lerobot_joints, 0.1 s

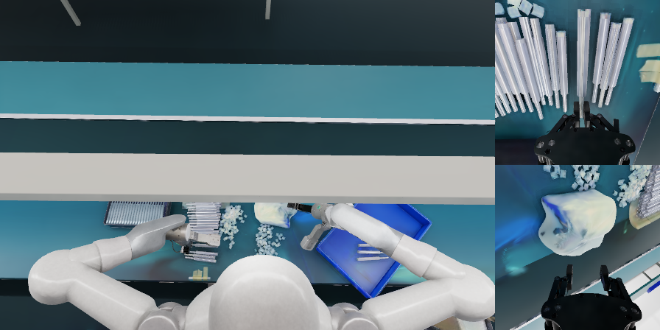R joints -72 111 55 -122 -27 -17 35, 396 -162 180, 36 43 -83, 10 87 49, 40. L joints 74 117 -38 -123 -27 45 -38, 271 268 47, 0 0 -100, -100 5 0, 5. Camera 67 26 1244, 43 0 -90, 1 -100 0
{"right_j1.pos": -71.7, "right_j2.pos": 111.1, "right_j3.pos": 55.4, "right_j4.pos": -121.7, "right_j5.pos": -26.9, "right_j6.pos": -17.5, "right_j7.pos": 34.6, "right_grip.pos": 58, "left_j1.pos": 74.0, "left_j2.pos": 117.0, "left_j3.pos": -38.3, "left_j4.pos": -122.8, "left_j5.pos": -27.1, "left_j6.pos": 44.9, "left_j7.pos": -38.3, "left_grip.pos": 8}

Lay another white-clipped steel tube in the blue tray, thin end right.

{"right_j1.pos": -72.8, "right_j2.pos": 115.8, "right_j3.pos": 57.0, "right_j4.pos": -126.6, "right_j5.pos": -30.1, "right_j6.pos": -19.2, "right_j7.pos": 29.1, "right_grip.pos": 59, "left_j1.pos": 74.0, "left_j2.pos": 117.0, "left_j3.pos": -38.3, "left_j4.pos": -122.8, "left_j5.pos": -27.1, "left_j6.pos": 44.9, "left_j7.pos": -38.3, "left_grip.pos": 0}
